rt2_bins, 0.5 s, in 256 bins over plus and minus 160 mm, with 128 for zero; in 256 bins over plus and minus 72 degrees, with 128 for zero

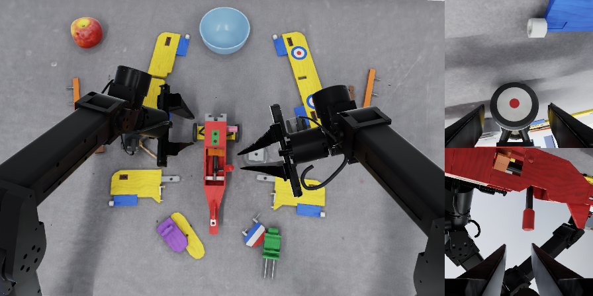R 335 -50 140, -18 95 -26, -88 -28 -39, 24. L 434 65 36, 13 -64 -76, 98 -1 18, 56. Camera 145 -8 766, 32 0 -95, 1 -100 0

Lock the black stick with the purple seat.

0 116 100 132 112 74 146 185 78 142 165 140 124 107 98
